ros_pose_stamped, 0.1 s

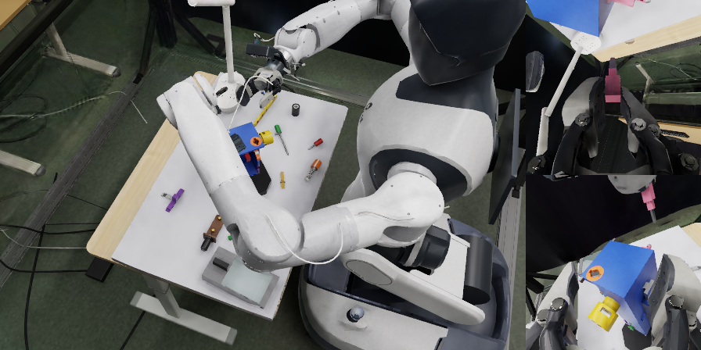R 426 -2 335, 18 98 -8, 93 -19 -30, 69. L 495 114 351, 13 -46 -88, 59 75 -30, 13. Camera 110 743 1244, 19 -51 -84, -94 -35 0
right_pose: {position: {x: 0.4260, y: -0.0020, z: 0.3351}, orientation: {x: -0.629, y: -0.379, z: -0.448, w: 0.510}}
right_gripper: {position: 0.0689}
left_pose: {position: {x: 0.4951, y: 0.1137, z: 0.3511}, orientation: {x: 0.290, y: 0.925, z: -0.204, w: 0.135}}
left_gripper: {position: 0.0132}

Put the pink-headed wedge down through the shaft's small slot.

right_gripper: {position: 0.0696}
left_pose: {position: {x: 0.4901, y: 0.1154, z: 0.3352}, orientation: {x: 0.332, y: 0.927, z: -0.124, w: 0.123}}
left_gripper: {position: 0.0000}
